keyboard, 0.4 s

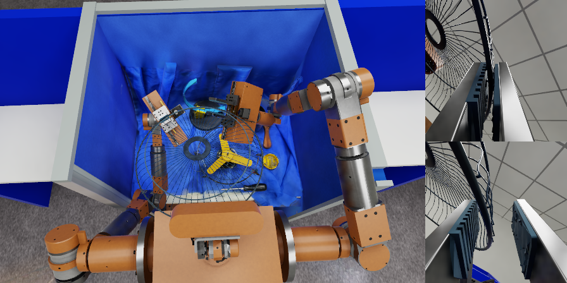R 6 567 319, -67 -71 -22, 19 -45 87, 24. L -115 580 293, 14 -89 -44, -54 -44 72, 5. Camera 1238, 0 93 37, 100 0 0

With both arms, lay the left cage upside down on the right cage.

R> a2 f1 s1 i2 l2 z13 L> a1 x5
